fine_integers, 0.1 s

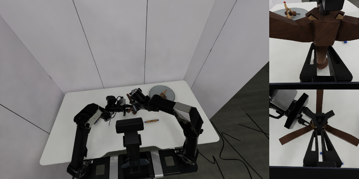R 308 -46 167, 58 30 -76, 47 -88 1, 11. L 336 -29 73, -3 -99 -16, -100 3 0, 22. Camera -122 -13 809, 66 -4 -75, -10 -99 -3
30789,-4637,16684,-27196,-6852,-10064,1063,33615,-2918,7328,13005,-13484,11098,2173

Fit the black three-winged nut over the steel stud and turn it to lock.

30717,-4743,15992,-27196,-6852,-10064,0,33614,-2912,7328,13005,-13484,11099,52
